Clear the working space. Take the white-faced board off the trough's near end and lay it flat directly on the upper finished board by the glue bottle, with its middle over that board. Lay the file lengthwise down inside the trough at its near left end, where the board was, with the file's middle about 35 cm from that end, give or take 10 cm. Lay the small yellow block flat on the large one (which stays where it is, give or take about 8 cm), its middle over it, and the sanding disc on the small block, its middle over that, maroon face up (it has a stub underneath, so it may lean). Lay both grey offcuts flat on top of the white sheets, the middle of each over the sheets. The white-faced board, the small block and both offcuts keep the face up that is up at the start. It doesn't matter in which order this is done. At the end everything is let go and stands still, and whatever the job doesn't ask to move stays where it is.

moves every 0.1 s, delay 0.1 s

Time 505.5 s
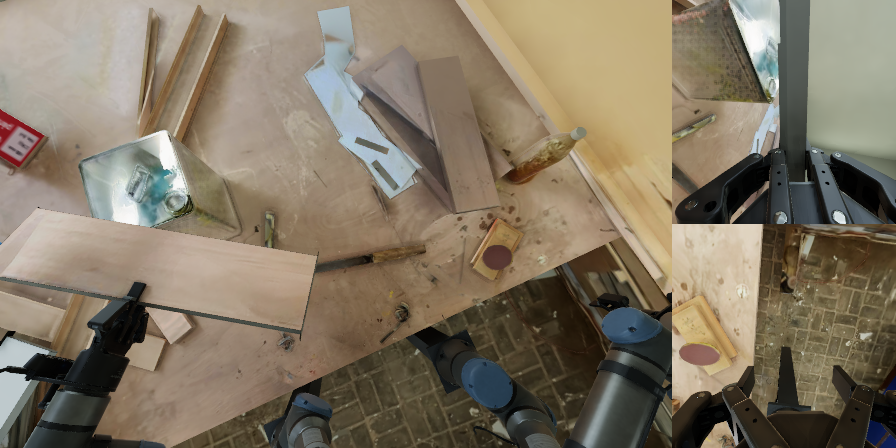C581 R683714217500600500552500415088 L408647241516537591507407537020

L568503538499507499490
L567504537499507499490
L568504537499507499490
L567504537500507499490
L567507538500507499490
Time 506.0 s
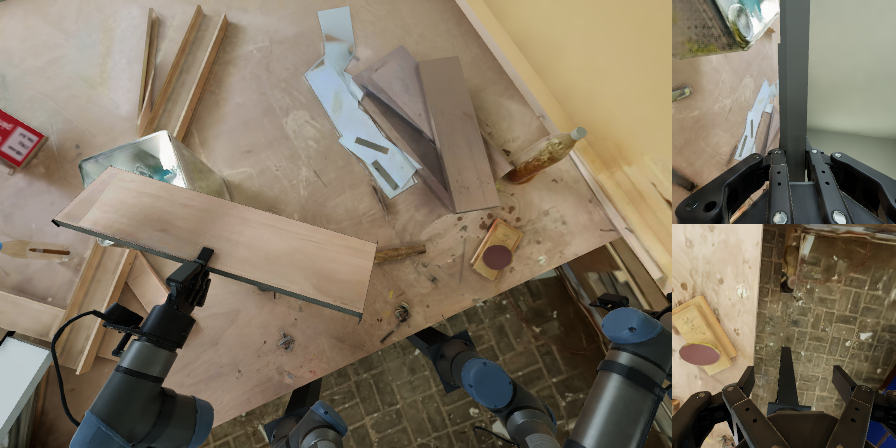C581 R683714217500600500552500415088 L442648260527537589511407536020

L567510537500506500490
L567513537499506500490
L567515536499506500490
L566518535500506500490
L566520534500506499490
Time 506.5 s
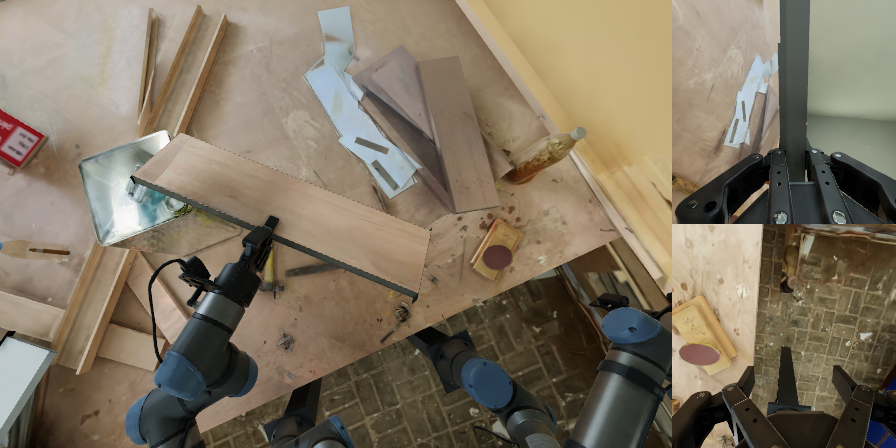C581 R683714217500600500552500415088 L473653276536537585515407534020

L565523534500505499490
L565525534500505499490
L565529533500504500490
L564530532500504500490
L563533532500504500490
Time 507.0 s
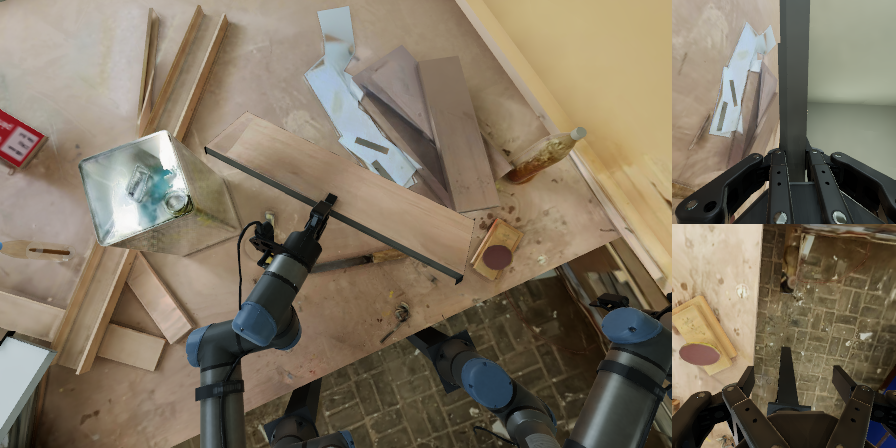C581 R683714217500600500552500415088 L500663289542537583517407533020

L563534532500504500490
L563534531500504500490
L563534530500504500490
L562534530500504500490
L563535531500504499490
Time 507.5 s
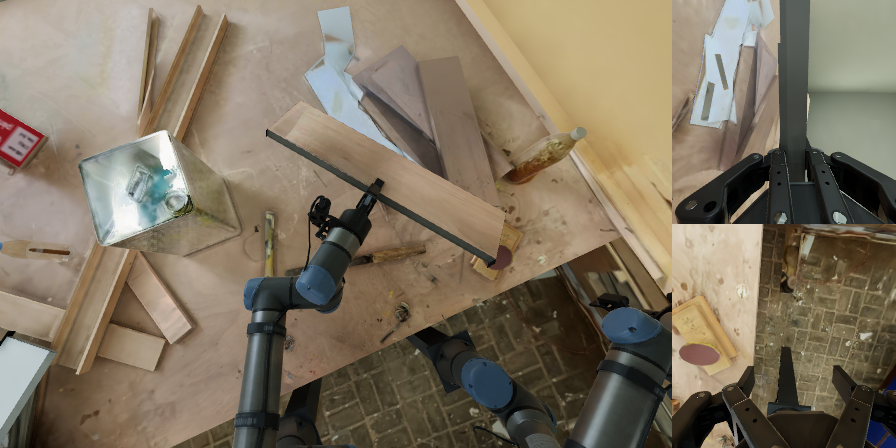C581 R683714217500600500552500415088 L529678303548536580519407531020

L563534531500504499490
L563535531500504500490
L563535530500504500490
L563535531500504500490
L563535530500504499490
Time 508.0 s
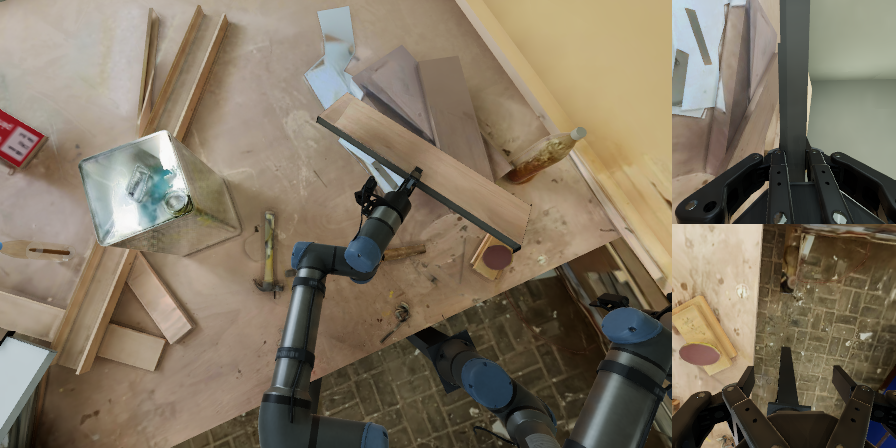C581 R683714217500600500552500415088 L561694318554535576520407529020

L562534531500504500490
L561537529500504500490
L561538530500503500490
L553546525500503500490
L544552521
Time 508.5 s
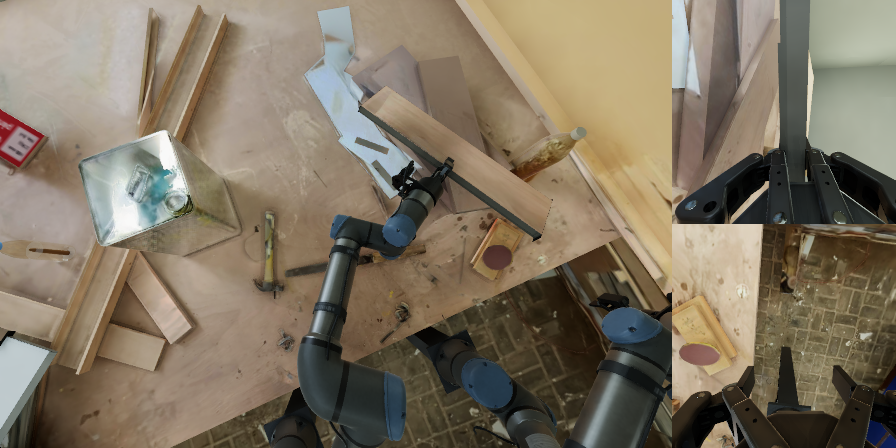C581 R683714217500600500552500415088 L586708330558535574521406527020

L525556512
L514553506
L504540502
L502530501
L501519500
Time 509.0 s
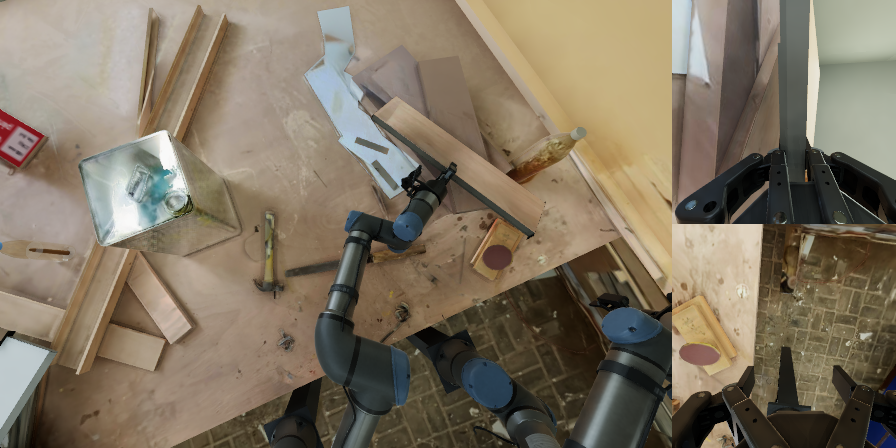C581 R683714217500600500552500415088 L595731335559535573522406527020

L500517500
L500512500
L500507500
L500504500
L500504500
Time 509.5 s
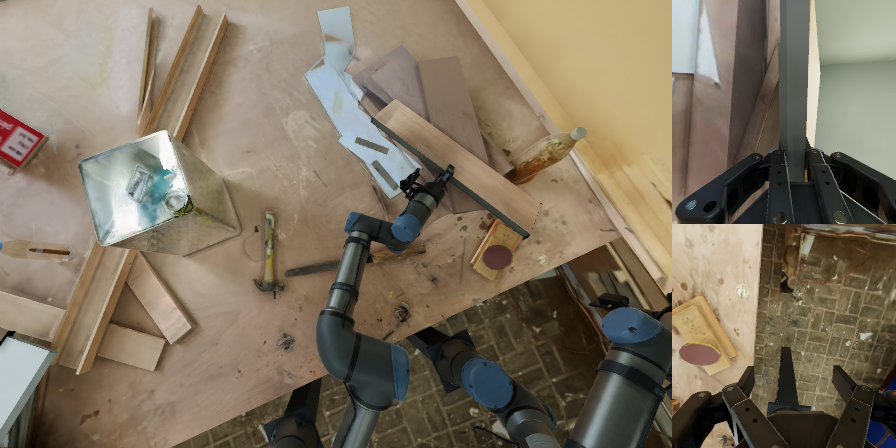C581 R683714217500600500552500415088 L595734335559535573522406527019

L500503500
L500503500
L500503500
L500503500
L500502500
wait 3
L501501499500501500527
L502501499500501500527
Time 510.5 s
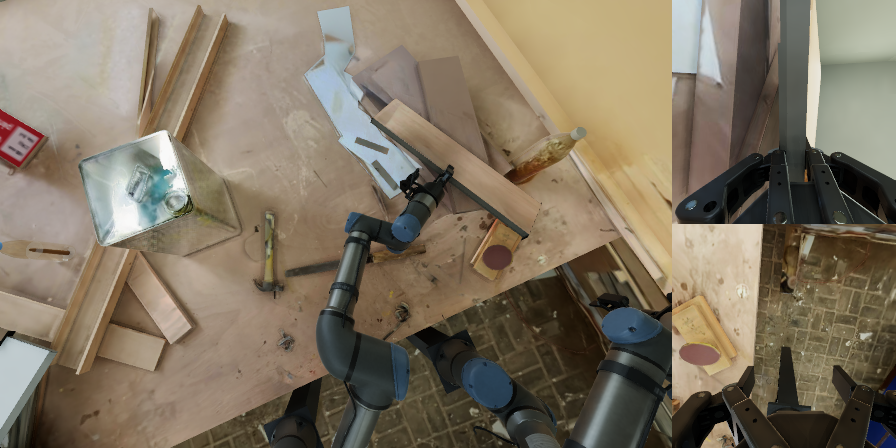C581 R683714217500600500552500415088 L595735335559535573522406527019

L502507499500501500527
L500511500501500500516
L500515500
L500516500
L500517500
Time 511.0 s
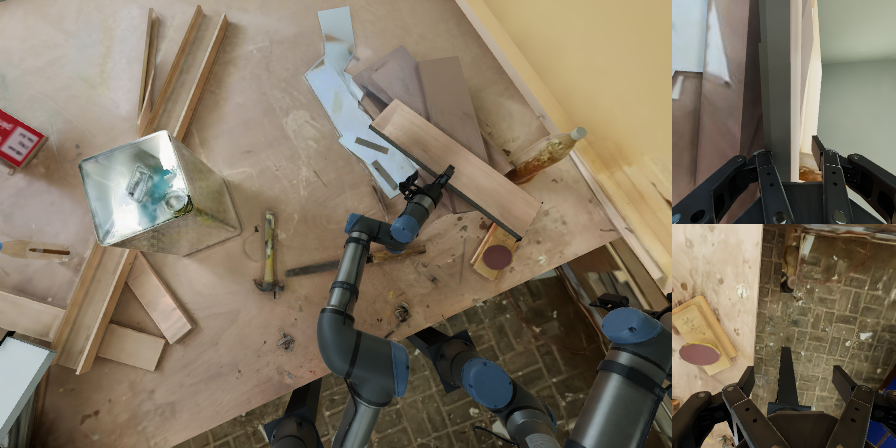C581 R683714217500600500552500415088 L595741334559535573522406527046

L500515500
L500513500
L500511500
L500510500
L500510500
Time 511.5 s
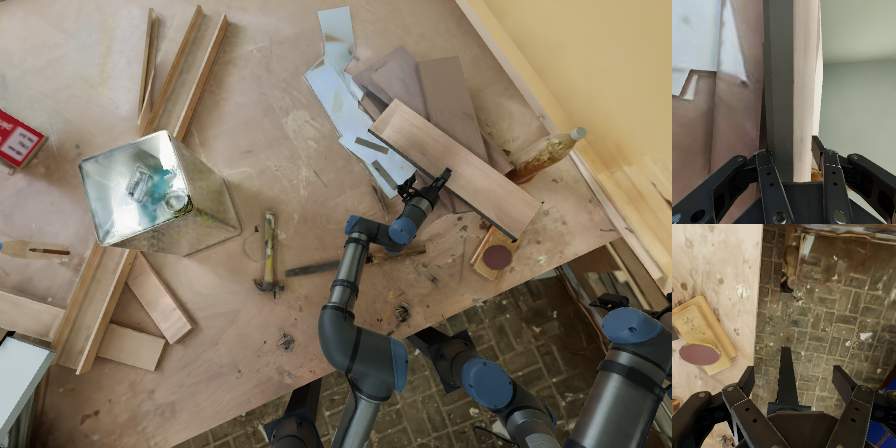C581 R683714217500600500552500415088 L596747334559534573522406526046

L500506500
L500504499
L500504499
L500504499
L500504499
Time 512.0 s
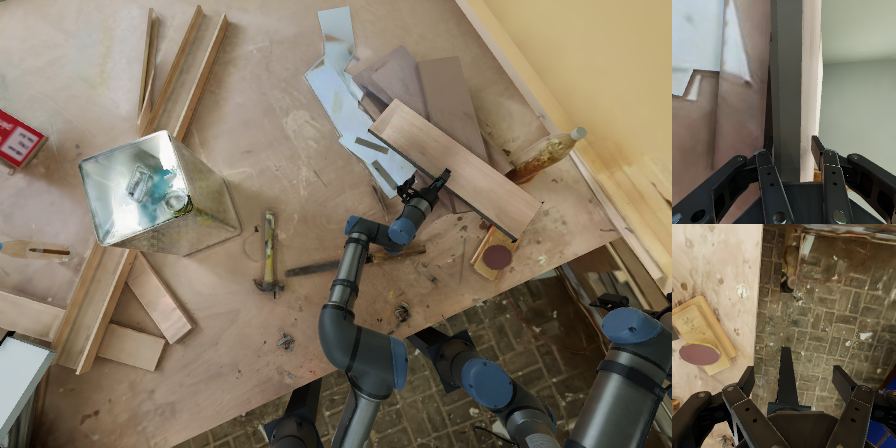C581 R683714217500600500552500415088 L596747335559534573522406526045

L500504499
L500504499
L500504499
L500504499
L500504499
L500504499
L500504499
L500504499
L496503495
L492503490
L483499479
L475495471
L500500500
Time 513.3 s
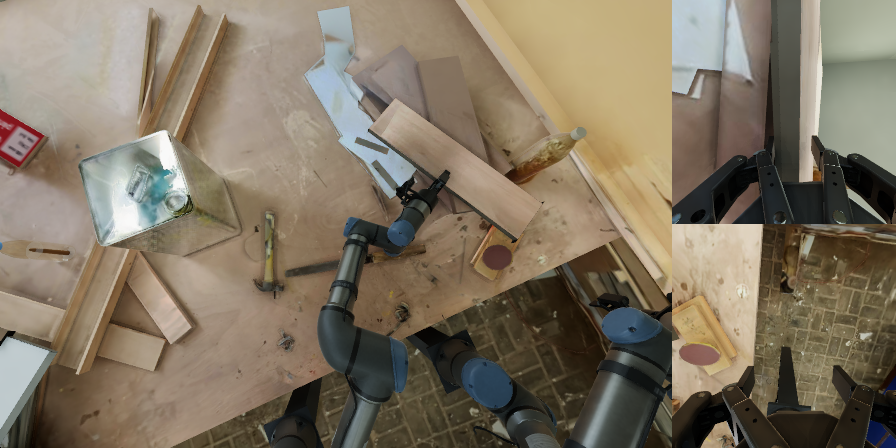C581 R683714217500600500552500415088 L594748332559534573522406526046

L500500500
L518503522
L513501517
L502504502
hold
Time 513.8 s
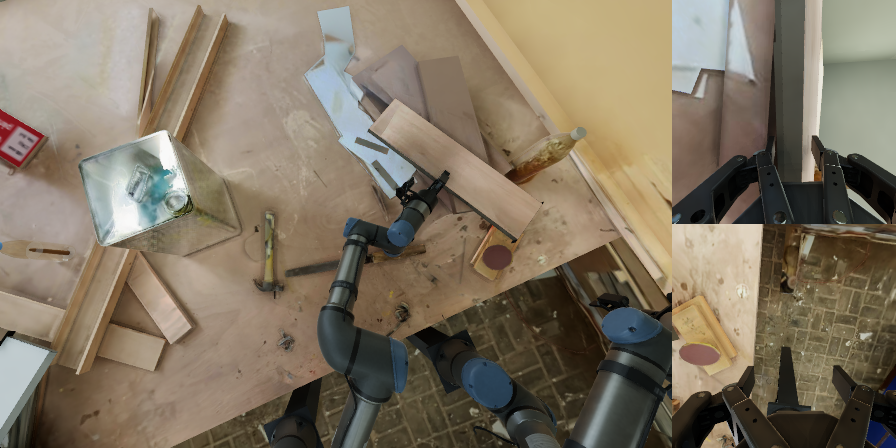C581 R683714217500600500552500415088 L595747333559534573522406526046

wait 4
L497499496
L494496493
L487491485
L483485480
L476474471
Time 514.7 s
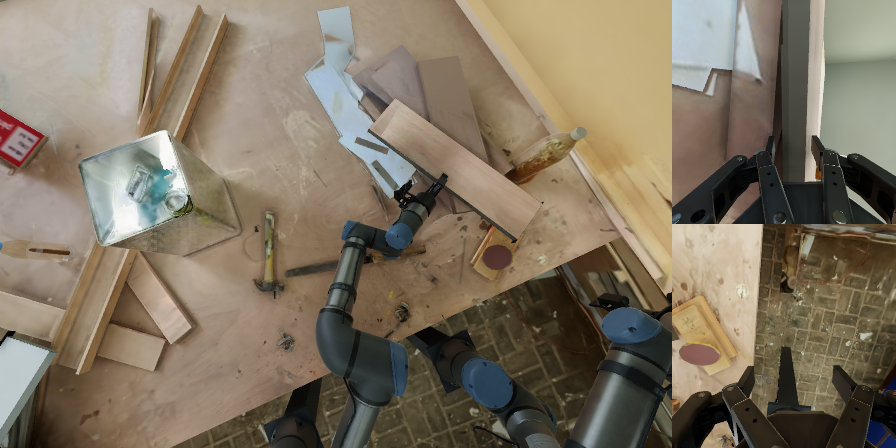C581 R683714217500600500552500415088 L591746328559535572522406527046

L473468467
L464471461496496502500
L459478459491491505500
L449493456482484510500
L445502455477480513500
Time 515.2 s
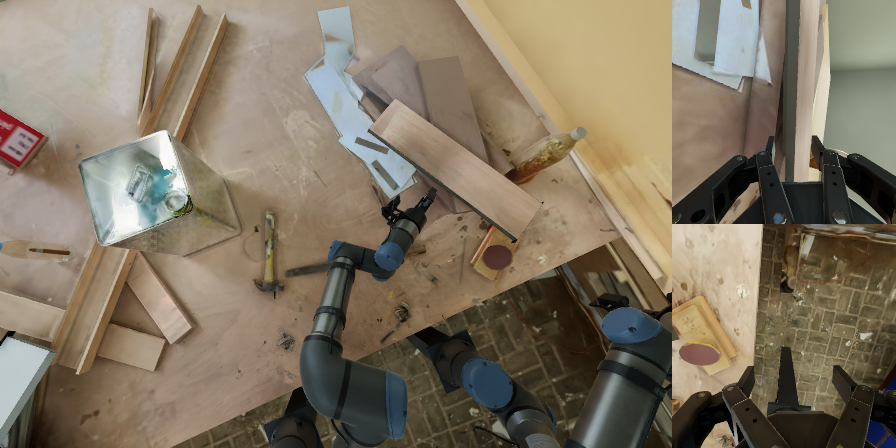C581 R683714217500600500552500415088 L574738311550547573525412540046

L442510452473477515505
L443509452473477515505
L443510451473476514508
L443510451473477514500
L443510451473477514505
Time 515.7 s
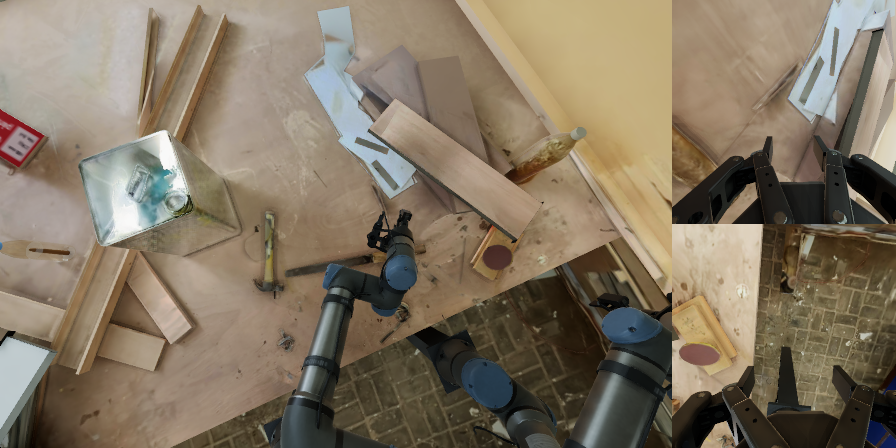C581 R683714217500600500552500415088 L548744289509583555519445581054

L443509451473477515500
L443508453474476515500
L443508452474477515500
L448507457476479513500
L455506462479482511500
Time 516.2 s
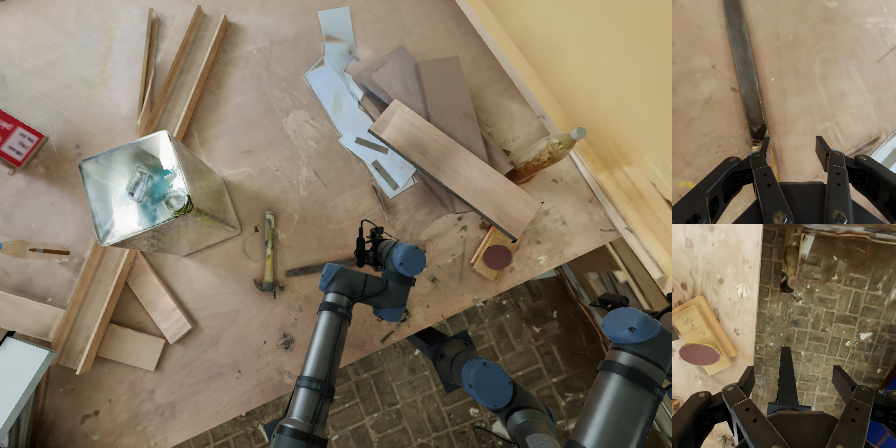C581 R683714217500600500552500415088 L522750266474596511494487599056

L469504475486487508500
L479503483490491505500
L491500493496496502500
L496500498
hold
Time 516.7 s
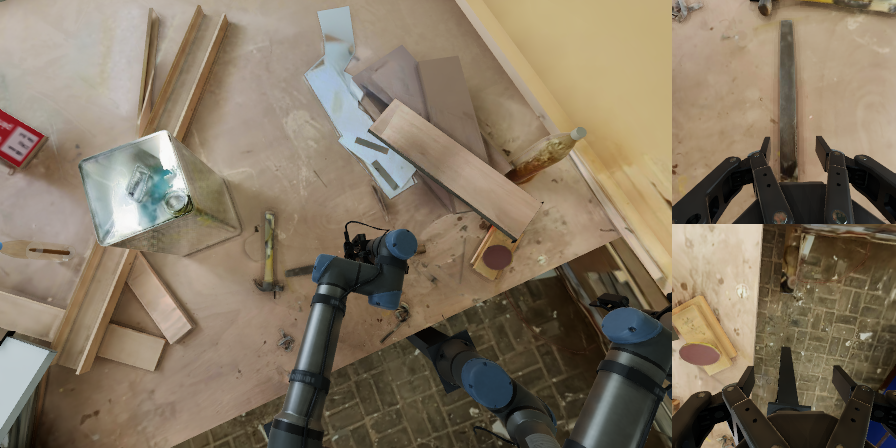C581 R683714217500600500552500415088 L513751259466594493481500598056

hold
hold
L500505499
L500510498
L500523497
L501532496
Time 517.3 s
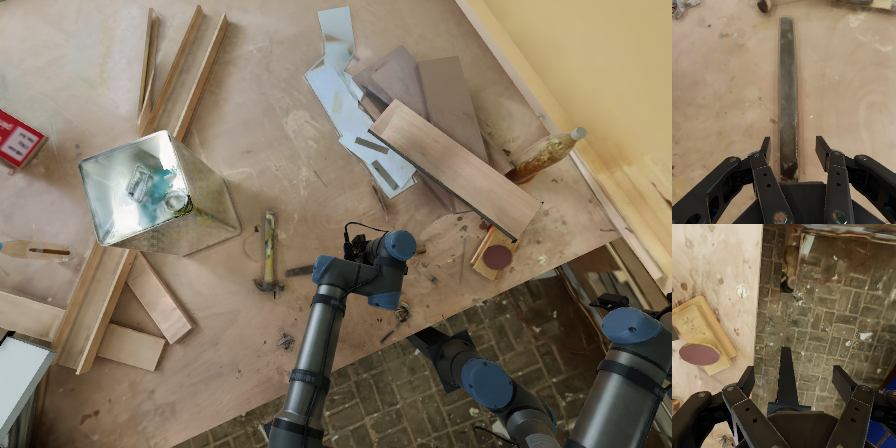C581 R683714217500600500552500415088 L513754258466594494481500598056

L501537497
L501535497500501500500
L501528499
L501522499
L500515500
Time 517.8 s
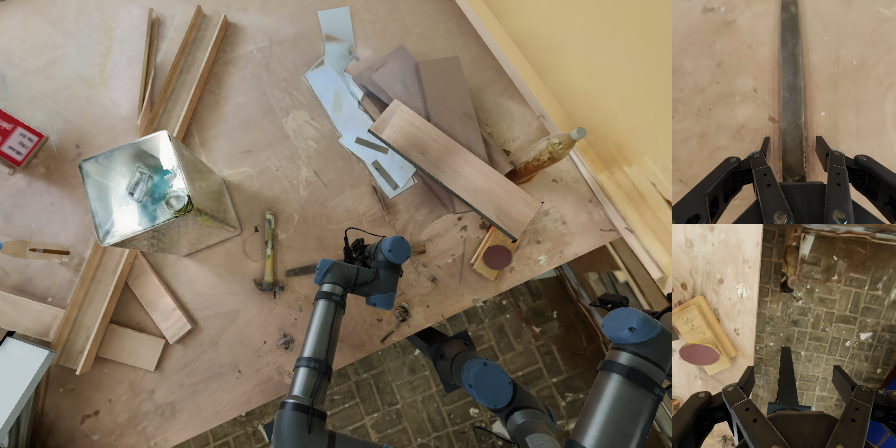C581 R683714217500600500552500415088 L513769257466594494482500598056

L500513500
L500508500500500500460
L500504500500500500460
L500500499500500500460
L500500499500500500472
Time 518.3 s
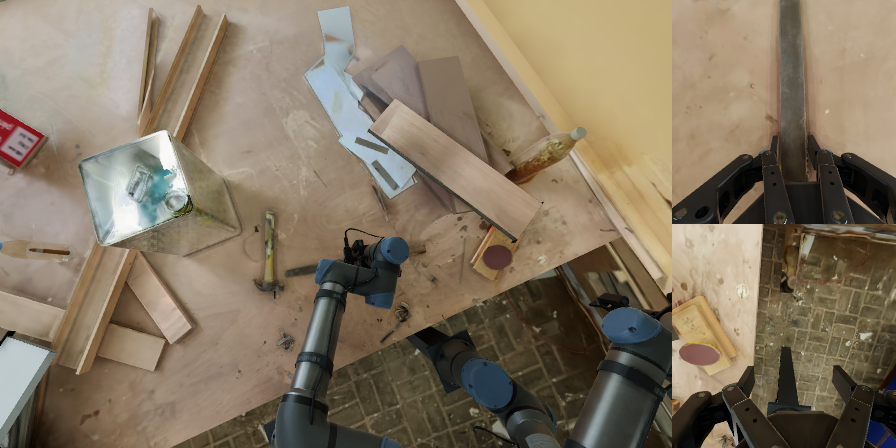C581 R683714217500600500552500415088 L513772258466594494482500598032

L500500499500500500477
L500500499500500500477
L500500499500500500477
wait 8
L500493499
L500486499
L499470499
